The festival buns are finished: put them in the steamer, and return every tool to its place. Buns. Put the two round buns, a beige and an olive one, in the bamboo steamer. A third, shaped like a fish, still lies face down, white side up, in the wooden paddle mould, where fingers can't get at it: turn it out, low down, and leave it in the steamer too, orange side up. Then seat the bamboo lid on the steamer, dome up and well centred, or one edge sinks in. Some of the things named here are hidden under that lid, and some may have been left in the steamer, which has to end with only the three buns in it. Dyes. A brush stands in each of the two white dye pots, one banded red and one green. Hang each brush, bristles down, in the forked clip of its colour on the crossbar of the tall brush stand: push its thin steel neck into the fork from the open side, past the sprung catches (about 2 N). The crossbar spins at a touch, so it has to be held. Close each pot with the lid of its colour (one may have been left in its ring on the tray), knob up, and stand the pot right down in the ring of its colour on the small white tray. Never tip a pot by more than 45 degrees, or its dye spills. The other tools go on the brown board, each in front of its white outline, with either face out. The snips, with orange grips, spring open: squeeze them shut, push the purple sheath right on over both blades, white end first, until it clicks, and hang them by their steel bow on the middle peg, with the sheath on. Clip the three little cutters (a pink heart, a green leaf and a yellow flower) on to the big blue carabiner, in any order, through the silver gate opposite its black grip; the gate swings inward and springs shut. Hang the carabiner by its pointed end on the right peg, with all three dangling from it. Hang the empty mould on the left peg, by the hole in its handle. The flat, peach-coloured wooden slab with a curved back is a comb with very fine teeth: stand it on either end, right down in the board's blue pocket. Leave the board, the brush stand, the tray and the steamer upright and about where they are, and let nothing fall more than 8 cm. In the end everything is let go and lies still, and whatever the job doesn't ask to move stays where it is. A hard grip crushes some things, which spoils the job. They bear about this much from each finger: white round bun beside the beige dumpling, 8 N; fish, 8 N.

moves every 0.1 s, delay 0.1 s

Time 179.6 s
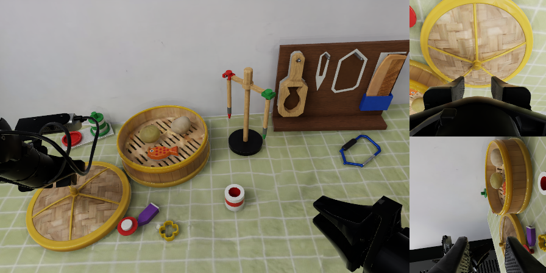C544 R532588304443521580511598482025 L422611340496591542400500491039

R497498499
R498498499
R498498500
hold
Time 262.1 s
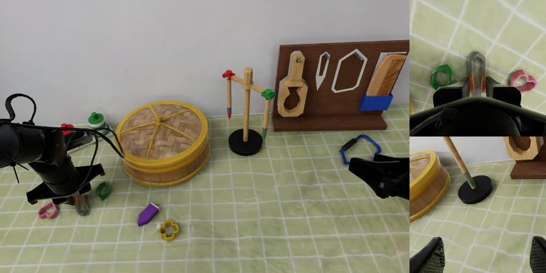C544 R560596331450538578585535538058 L421632344488597521411499454022

L500500500500500500487
L500500500500500500492
L500500500500500500492
L500500500500500500492
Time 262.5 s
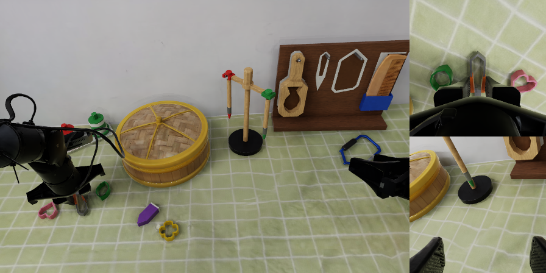C544 R560596331450538578585535538058 L421632344488597521411499454021

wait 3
L504487495
L508475490
L519463477
L530456466
L539457460
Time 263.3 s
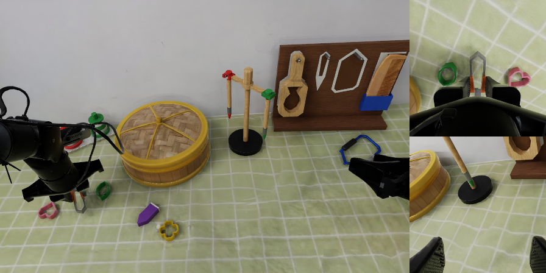C544 R560596331450538578585535538058 L424625341488597522411499453021

L543460459
L542470465
L541478471
L539484476500499500490
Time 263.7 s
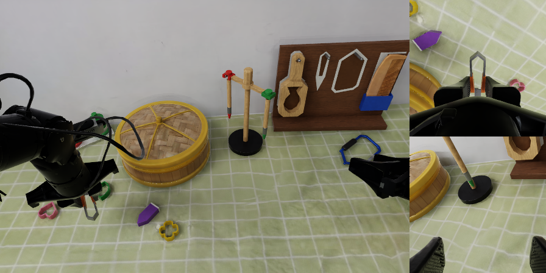C544 R560596331450538578585535538058 L438614330488597522411499454021

L526489484
L526492486
L531494487
L540495486
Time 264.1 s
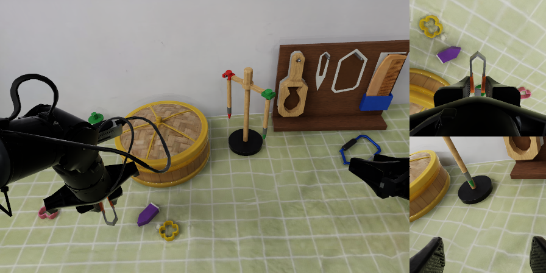C544 R560596331450538578585535538058 L448611325488597523411500454021

L529494491
L529495493
L533497492
L541498490
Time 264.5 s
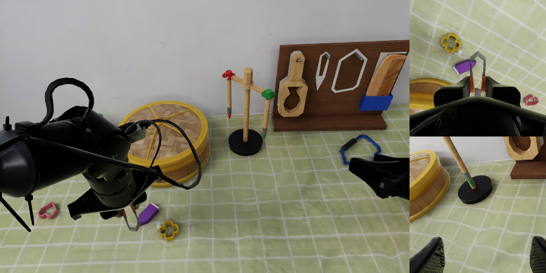C544 R560596331450538578585535538058 L459610322488597523411500454021

L529498493
L529500494
L533502495499499501490
L541504495
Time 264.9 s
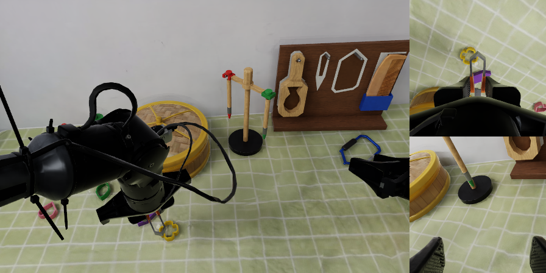C544 R560596331450538578585535538058 L470611320488597523412500453021

L529502496
L528506498
L531509500
L538513502
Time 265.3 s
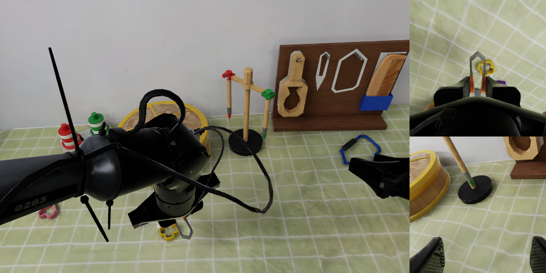C544 R560596331450538578585535538058 L481613319488597522412500453021

L527509500
L525511502
L528514505
L534518507
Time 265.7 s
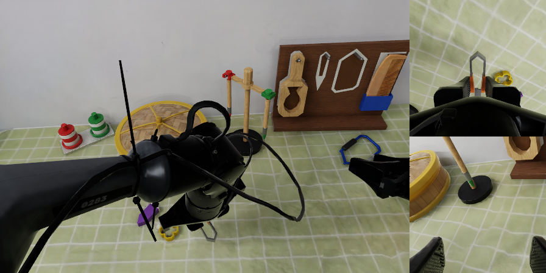C544 R560596331450538578585535538058 L491618320488597522412500453021

L524513504
L521511504
L519510504
L520510504
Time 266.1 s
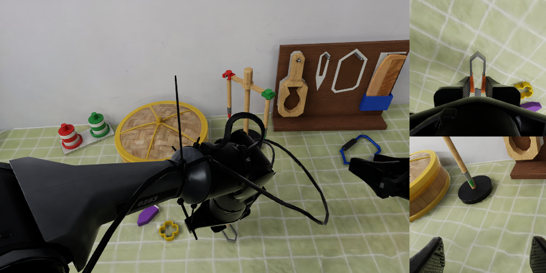C544 R560596331450538578585535538058 L500624322488597522412500453021

L517509503499500501490
L514507502
L509503501
L506503498
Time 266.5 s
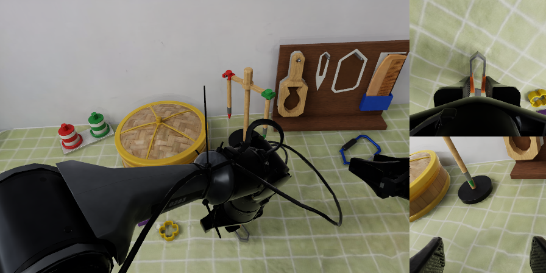C544 R560596331450538578585535538058 L505628324488597522412499453021

L504504497
L503505497
L504506498
L505506499
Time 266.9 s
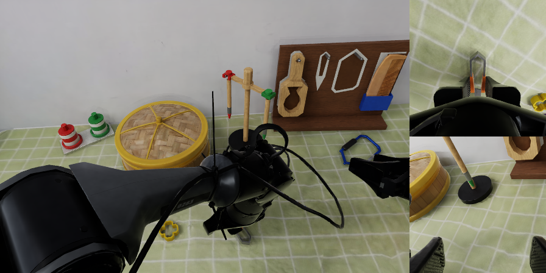C544 R560596331450538578585535538058 L506631324486597521412498453021

L504505499
L504502500
L505500500
L504500500
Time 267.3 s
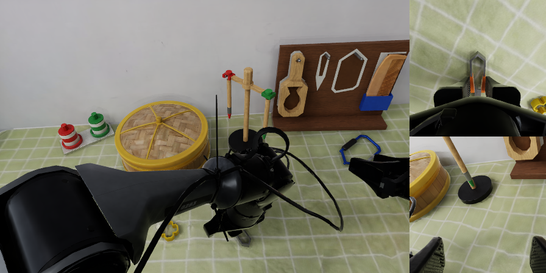C544 R560596331450538578585535538058 L506632324486597521412497452021

L504500499
L504500499
L504500499
L503500499
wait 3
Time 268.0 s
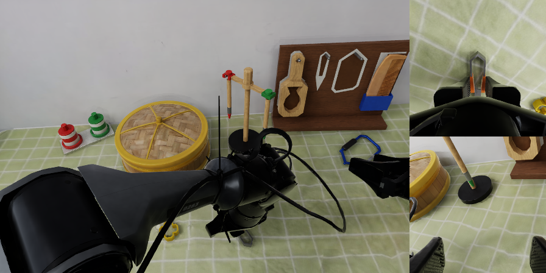C544 R560596331450538578585535538058 L507632324486597521412498453021

hold
L500500500500500500530
L500500500500500500530
L499500500500500500520
hold
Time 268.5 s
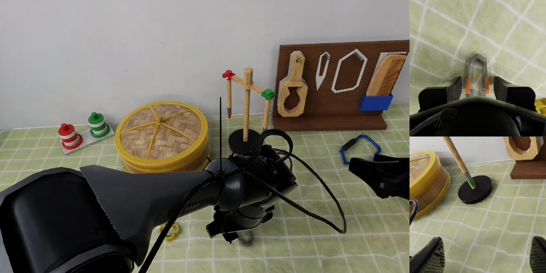C544 R560596331450538578585535538058 L507633323486597521412497453048

hold
L499498501
hold
L499485499
L498471497500502500500
L492469498503509500500
L485473498505516500500
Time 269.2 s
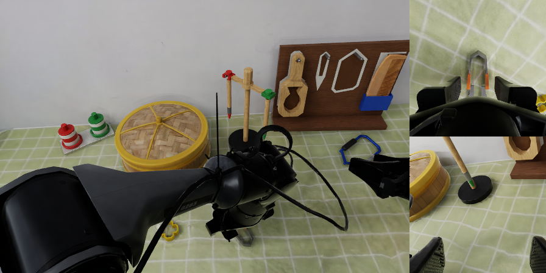C544 R560596331450538578585535538058 L507630324487597522412498453050

R486502497497498495500 L479485499507521500500
R471505494494496491500 L478494502508523499500
R475503496495498492500 L485497504507517499500
R476505498495499491500 L487497505506515499500
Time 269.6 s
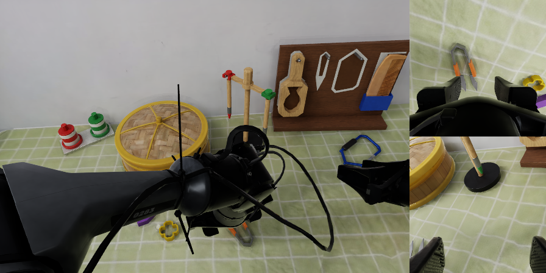C544 R553599329448544573585532541058 L500624322493595530404501473050

R473509498494499490500 L487496505506514499500
R468512497493498488500 L485496504506515499500
R466513497492499487500 L484496504507516499500
R466514497492498486500 L484496504507516499500
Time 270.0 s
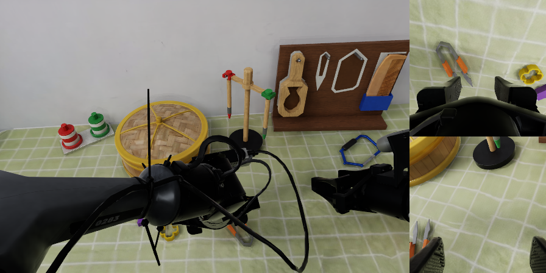C544 R543603327452556567587526541058 L496624323499593536401503487050

R466517496491498486500 L484496504507516499500
R466518496491498486500 L483496504507516498500
R465518495491498486500 L483496504508516498500
R465518495491498486500 L483496504508516498500
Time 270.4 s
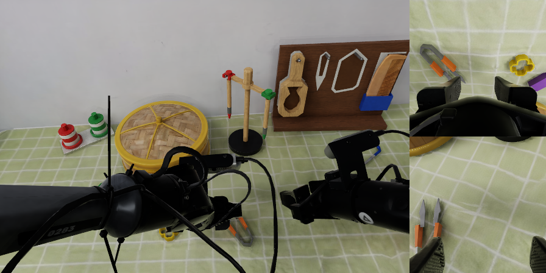C544 R531609325459570559589516543058 L490623324507591541400505504050

R465518495491498486500 L483496504508516498500
R464518495490498486500 L482496503508516498500
R465517494490498486500 L483496503508516498500
R467516494491497487500 L478496503511518498500
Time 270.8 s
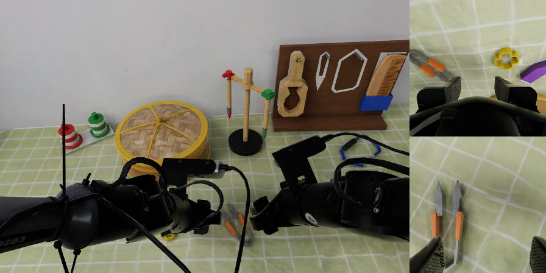C544 R519615323469581549589507545058 L484623324516587546402507520050

R469516494491497488500 L474496504513520498500
R480510496495498492500 L469495504514520497500
R490504498497499495500 L468494503515520497500
R498500500 L469494503516518496500
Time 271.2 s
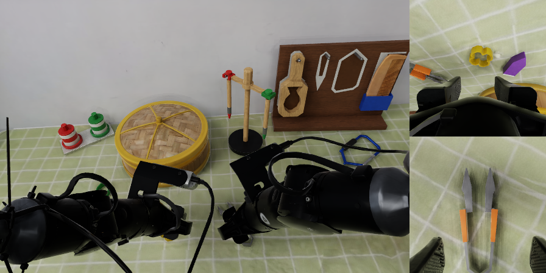C544 R510621320477589541588501547058 L474622326528581552408506540050

R499498502 L473494503515515496500
R499498502 L478493503513511496500
R499498502 L484494502510509497500
R499498501 L488495501508507498500
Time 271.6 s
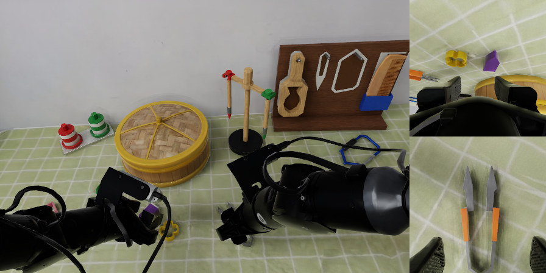C544 R510621320478589540588500547058 L464621327539572558415503553050

L490497501507505498500
L491499500505504498500
L491500499504503498500
L492501499504503498500
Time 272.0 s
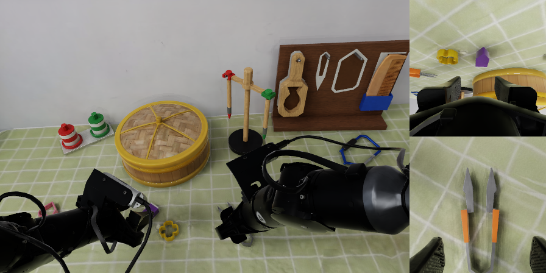C544 R510620321479589540588500547058 L460620328543566561418501557050

L492501499503503498500
L493501499503503499500
L496501499
L499502498
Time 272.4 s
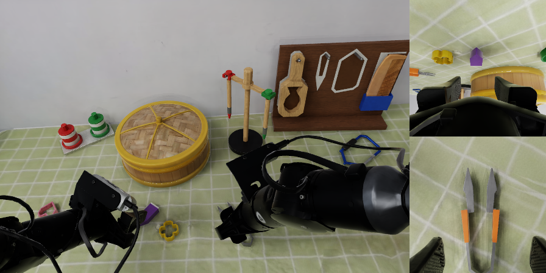C544 R509620321479589540588500547058 L458619328546563562420500559050

L500502498
L501503498
L500503498
L500502499
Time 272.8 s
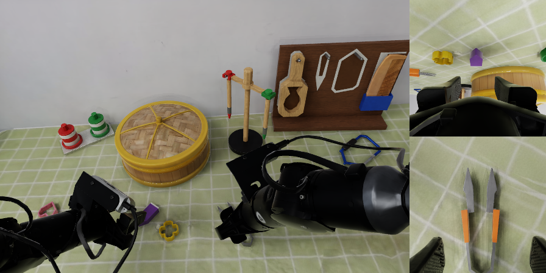C544 R509620321479589540588500547058 L458620327547563562420500560050

hold
hold
hold
R498509502 L502508503
R495517504 L504516506
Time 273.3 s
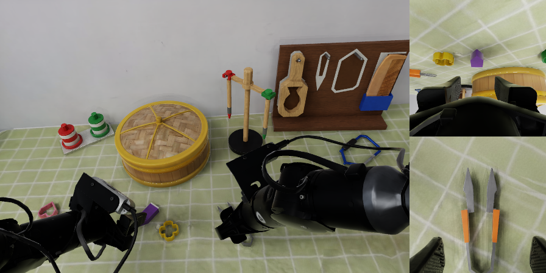C544 R510621321479589540588500547058 L458620327547563562420500560050

R495515503 L504514506
R494514504 L505512507
R494512504 L505510507
R494513504 L505510508
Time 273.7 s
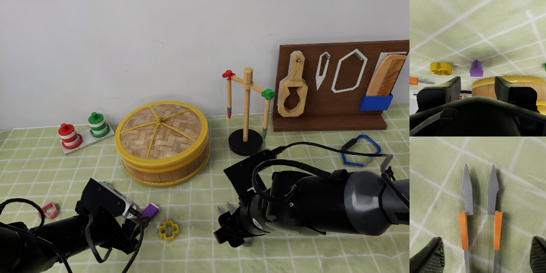C544 R509626321480590540588499547058 L458626328547564561420501560050

R494511503 L505507508
R495508502 L504504508
R496507502 L504503508
R496507503 L504503509
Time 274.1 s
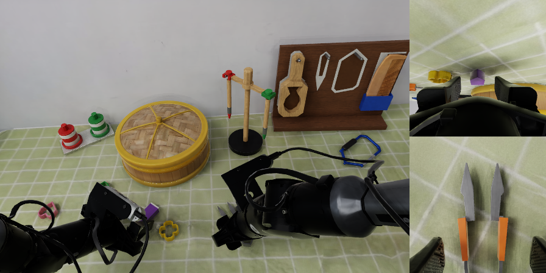C544 R508630322480590540588499547058 L459629329546564561420501560050

R496508503 L504504509
R497508502 L504504508
R497505502 L504501507
R498502502 L503498506
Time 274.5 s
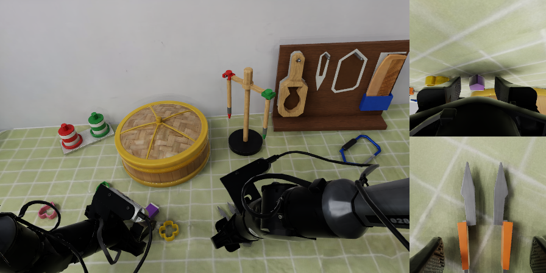C544 R507632323480589540588499547058 L460632330546564561420501560050

L502497506
L502497505
R499500501500500502492 L502497505502501499492
R499500501500500502492 L502496505502501499492
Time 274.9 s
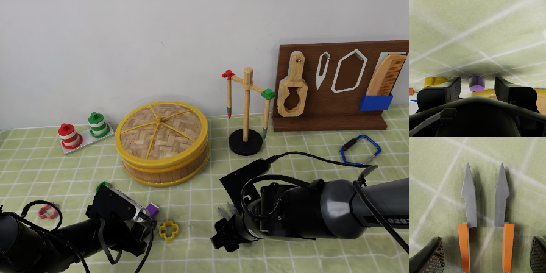C544 R507633323480589540588499547056 L460632330547564561420501560048

R499500501500500501485 L501497504502501500485
R501500500500501500485 L501499502501501500489
R501501499500501500491 L501499500500501500494
hold
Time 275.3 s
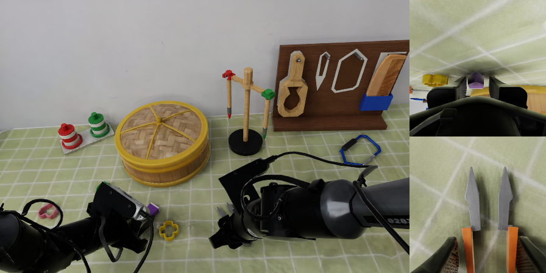C544 R506632323478589540588500548038 L461631331547563562420500560033

hold
R502501499
R502501499
R501501499500500499492 L500500500500499500492
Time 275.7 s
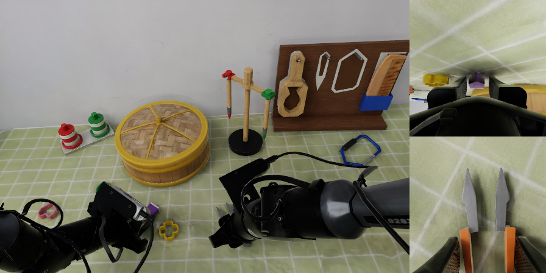C544 R506632323478589541588500547037 L461631331548563562421500561032

R501500499500499499492 L500500500500499500492
R501500500500500500485 L499500500500499500485
R501500500500500500485 L499500500500499500485
R500500500500500500485 L499500500500499500487
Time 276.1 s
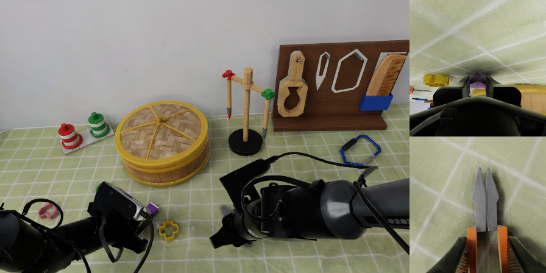C544 R506632323478589541588500547023 L461631331548563562421500561022

R500500500500500500487 L499500500500499500492
R500500500500500500492 L500500500500500500492
R500500500500500500492 L500500499500500500492
R500500500500500500492
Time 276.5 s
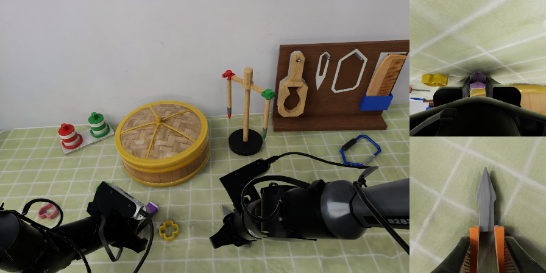C544 R506632323478589541588500547021 L461631332547563562420500560022

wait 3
R500490500500496500490 L500496499
R500480500500493500490 L500491500
R500481500500486500490 L501485499
R500486501501481500490 L501483498500501501490
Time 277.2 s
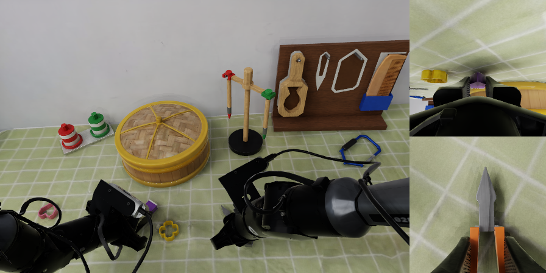C544 R507631322477589538585500552021 L461629332547562563420500560022

R498491503501477501490 L503480496502502501490
R496492503502475501490 L505478495504503501490
R496492502502474502490 L512483490504505500490
R495492502502475502490 L517489486502506500490
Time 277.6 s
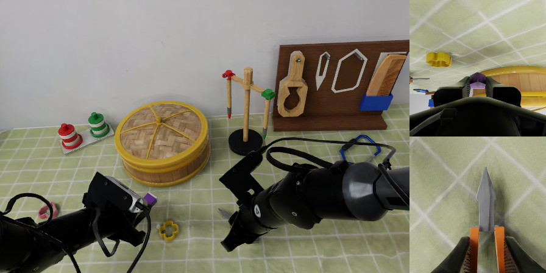C544 R507630321470591530570500571021 L462622331548559564421497562022

R495492503502475502490 L521496482501508500490
R495492503502475502490 L523498481500509501490
R495493504502474502490 L523500481500509501490
R496495503501474502490 L523499482500509500490
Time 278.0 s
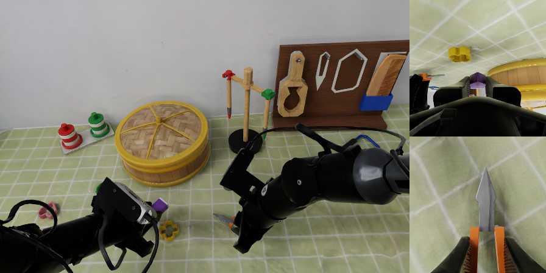C544 R507629321462590521550501586021 L468620326553558561426497567022

R496496502500475501490 L522501483500509500490
R496496501500475501490 L523501483500509500490
R497496501501475501490 L524502483500509500490
R497496501501474501490 L524504483499509500490
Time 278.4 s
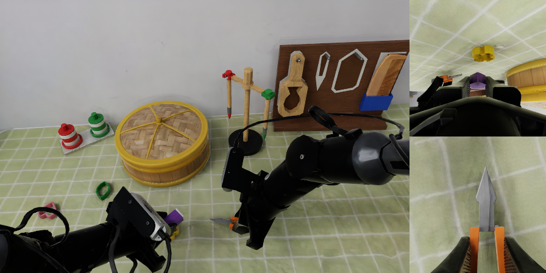C544 R507628322457590509521501598021 L477621320560559554435497576022

R497496501500474501490 L522507484498509500490
R497496501500475501490 L521511485497508501490
R498496501500475501490 L518514486496507501490
R499497500500475501490 L516514488496507501490
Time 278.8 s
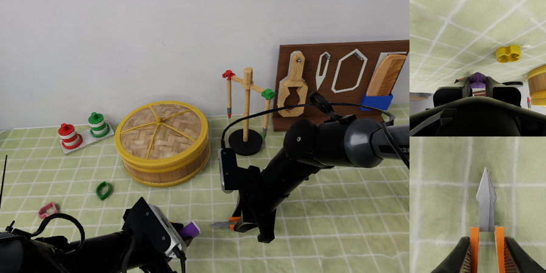C544 R506628322456589496493501600021 L484623314564561547442498582022

R500497500500474500490 L512514493498505501490
R500497500500474500490 L509513497499504500490
R500499500500474500490 L507511500
R501501500500474500490 L504510503
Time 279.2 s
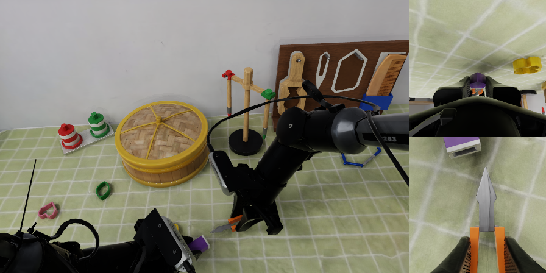C544 R506628322458589484466501594021 L487628310566563541447500585022

R500504500500481501490 L503507503
R500505500500489501490 L502505504
R500506501500495501490 L502504503
R499506501 L502504503
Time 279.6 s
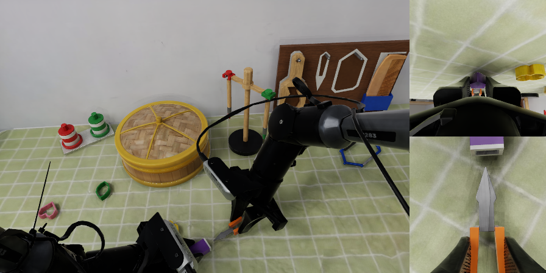C544 R507630321462589476449502586021 L487630310566563540448500585022

R499506502 L502504503
R498504503 L502503502
R498502503 L502502502
R498500503 L502501502
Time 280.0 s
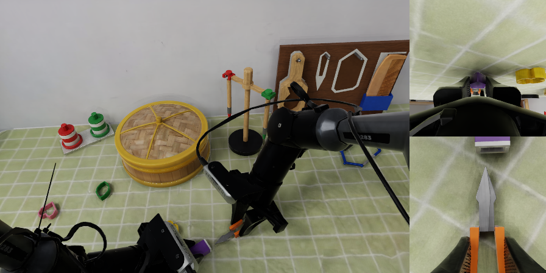C544 R507632321463589475447502585021 L487631310566563541448500585022

R498500503 L502501502
R498500503 L501501502
R498500503 L501501502
R498500502 L501500502
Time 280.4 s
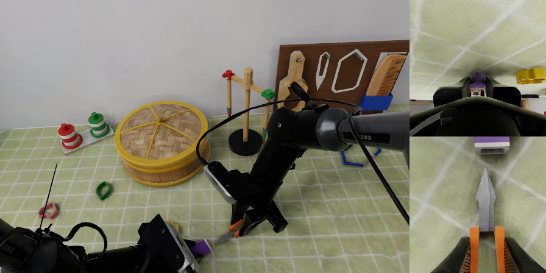C544 R507632321463589475447502585021 L487631310566563541448500585022

R498500502 L501500502
R499500502
hold
hold
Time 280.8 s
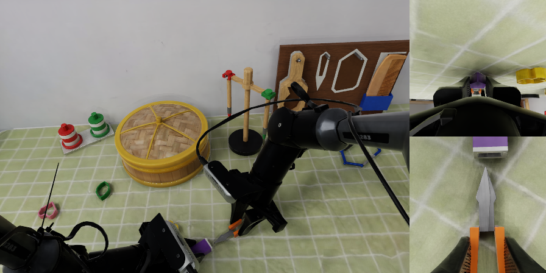C544 R507632321462589475448501585021 L488631311567562541448500585022

hold
L502500500
L505500500
L507500500
L506501501
L505501502
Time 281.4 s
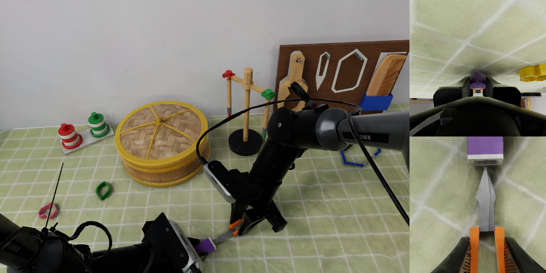C544 R507632321462589475448501585021 L490631311568561541448500586022

L504502502
L505501503
L506500504
L507500505
